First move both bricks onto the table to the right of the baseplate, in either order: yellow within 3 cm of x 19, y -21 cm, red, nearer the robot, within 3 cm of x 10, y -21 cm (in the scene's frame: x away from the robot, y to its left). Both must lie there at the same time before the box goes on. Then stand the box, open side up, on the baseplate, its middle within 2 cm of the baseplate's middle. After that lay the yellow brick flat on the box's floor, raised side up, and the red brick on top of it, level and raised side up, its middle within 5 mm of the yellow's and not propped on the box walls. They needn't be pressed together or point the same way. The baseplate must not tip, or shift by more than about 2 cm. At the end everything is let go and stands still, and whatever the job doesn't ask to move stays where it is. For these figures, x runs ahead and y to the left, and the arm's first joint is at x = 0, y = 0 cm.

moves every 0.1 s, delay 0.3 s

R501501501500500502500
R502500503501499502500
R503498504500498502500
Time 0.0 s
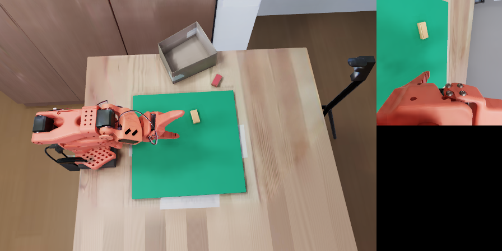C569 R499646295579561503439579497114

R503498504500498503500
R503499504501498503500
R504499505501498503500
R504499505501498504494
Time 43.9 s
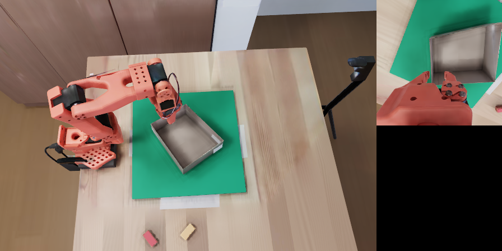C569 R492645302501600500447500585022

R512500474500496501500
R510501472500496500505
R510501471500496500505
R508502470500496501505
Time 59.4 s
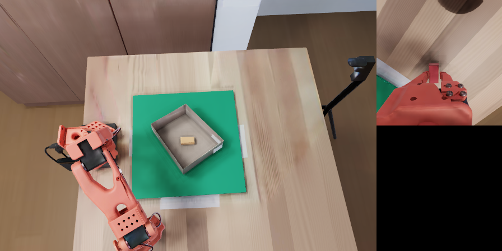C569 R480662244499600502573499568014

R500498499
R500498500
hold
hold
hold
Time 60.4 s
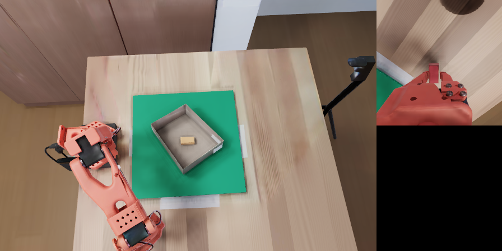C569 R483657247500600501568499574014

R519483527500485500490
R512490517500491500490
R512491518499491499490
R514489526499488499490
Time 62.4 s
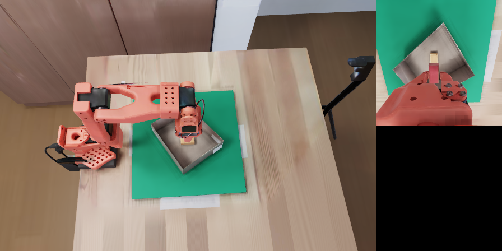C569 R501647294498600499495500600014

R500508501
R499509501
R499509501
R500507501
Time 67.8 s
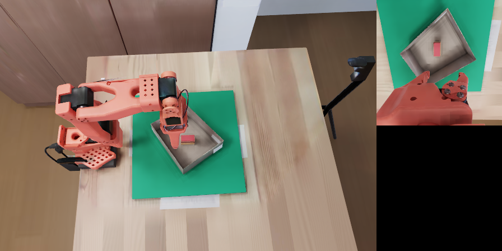C569 R494641295501600500495500600044

hold
hold
hold
hold
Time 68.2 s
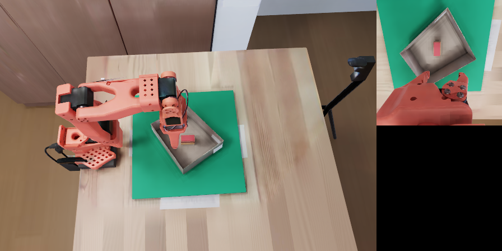C569 R494641295500600500495500600044

hold
hold
hold
hold
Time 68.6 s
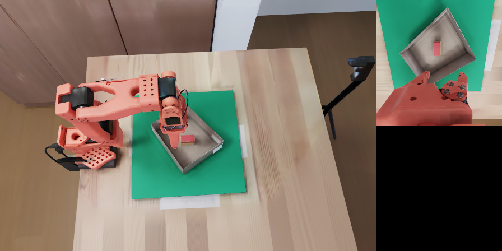C569 R494641295500600500495500600044

done
